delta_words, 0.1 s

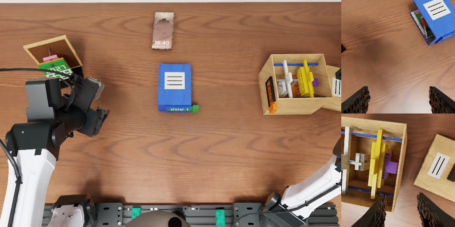R 473 693 361, -17 93 32, 97 10 21, 33. L -194 686 259, 30 79 53, 90 -4 -44, 60. Camera 883, 0 94 34, 100 0 0

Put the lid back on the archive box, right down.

R right 46 down 3 away 3 tipnear 2 cw 10 tipright 3 open 1 L tipaway 0 open 1
